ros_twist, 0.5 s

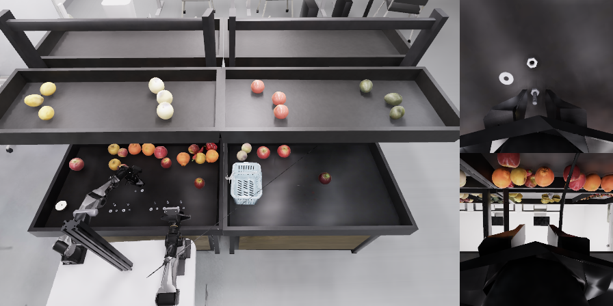R 188 -295 274, 94 -1 -34, 1 100 -1, 29. L 497 49 20, 10 -6 -99, 45 89 -1, 27. Camera -445 -565 1627, 60 -2 -80, -4 -100 0

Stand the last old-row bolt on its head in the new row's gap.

right_twist: {linear: {x: 0.000, y: 0.000, z: 0.000}, angular: {x: 0.00, y: 0.00, z: 0.00}}
right_gripper: {position: 0.030}
left_twist: {linear: {x: 0.000, y: -0.002, z: 0.000}, angular: {x: 0.00, y: 0.00, z: 0.00}}
left_gripper: {position: 0.024}
